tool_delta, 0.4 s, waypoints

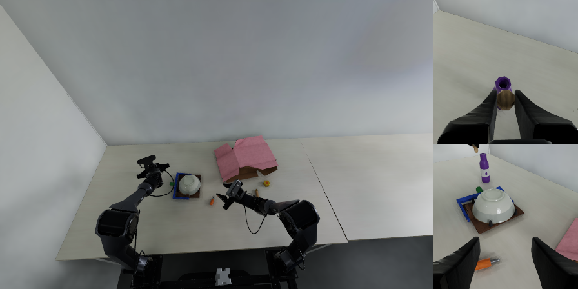R 44 860 395, -76 40 51, 56 -1 83, 60. L -336 824 514, -34 64 69, 90 -1 44, 20. Camera 987, 1 77 64, 100 -2 0

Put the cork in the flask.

R501500500500499501499 L519499517502500500480
